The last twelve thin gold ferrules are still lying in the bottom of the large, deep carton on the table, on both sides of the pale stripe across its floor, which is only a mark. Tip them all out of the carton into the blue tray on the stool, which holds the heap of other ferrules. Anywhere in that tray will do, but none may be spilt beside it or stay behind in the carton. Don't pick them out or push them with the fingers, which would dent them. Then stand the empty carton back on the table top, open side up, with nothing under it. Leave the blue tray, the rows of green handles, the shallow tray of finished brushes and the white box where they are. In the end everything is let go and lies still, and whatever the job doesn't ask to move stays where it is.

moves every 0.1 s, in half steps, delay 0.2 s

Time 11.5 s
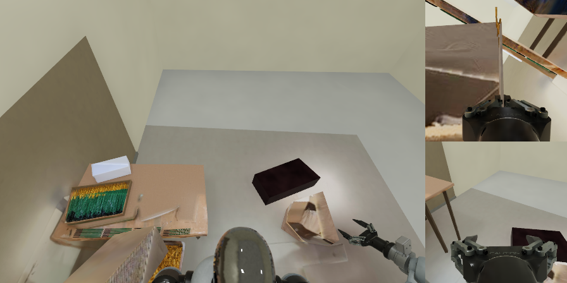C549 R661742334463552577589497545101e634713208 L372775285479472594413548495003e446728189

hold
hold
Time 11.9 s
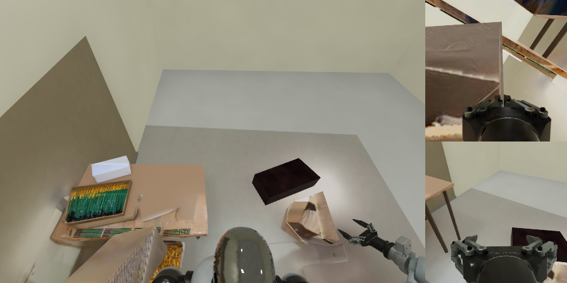C549 R661742334463552577589497545101e634713208 L372775285479472594413548495003e446729190

hold
hold
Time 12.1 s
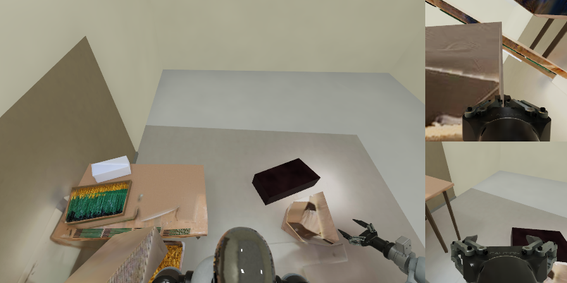C549 R661742334463552577589497545101e634713208 L372775285479472594413548495003e446729190

L495494503495500496498
L492488506490500493498
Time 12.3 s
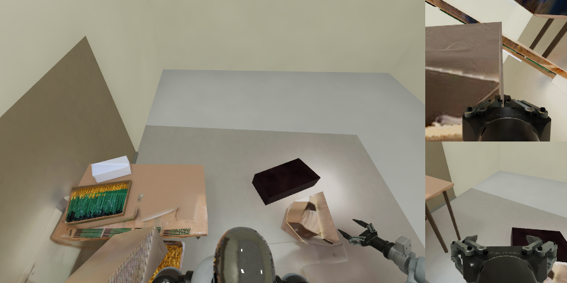C549 R661742334463552577589497545101e634713208 L372775285479472594413548495003e446729190

L489472513481500486498
L485462520474500481498
